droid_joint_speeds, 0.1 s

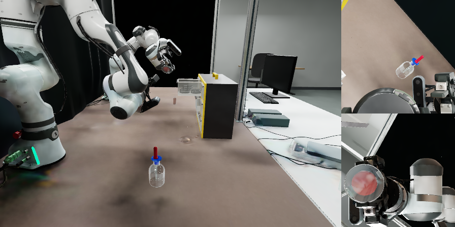R joints -4 6 10 -154 114 86 -14, 416 -214 307, 24 95 22, -79 32 -52, 81. L joints 14 48 -74 -111 0 180 8, 496 -91 355, 15 -89 -43, -65 -41 63, 62. Camera 557 -1227 462, -3 95 -32, 100 4 1

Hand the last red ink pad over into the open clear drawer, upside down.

[-0.10, 0.01, -0.10, -0.05, -0.18, -0.09, -0.02, 0.09, -0.57, -0.49, 0.71, 0.55, 0.30, -0.75, -0.51, 0.76]
